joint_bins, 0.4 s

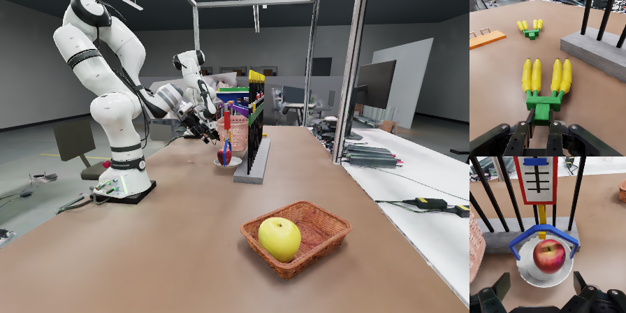R joints 8 -28 56 -167 -58 158 121, 276 -233 173, 71 -4 -70, -5 -100 0, 88. L joints -102 30 26 -141 43 127 -159, 252 273 32, 56 59 -58, 72 -70 0, 21. Camera 556 -1301 454, -14 94 -32, 99 14 0

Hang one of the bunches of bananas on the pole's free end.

128 128 128 128 128 128 128 255 127 124 128 127 127 124 129 0
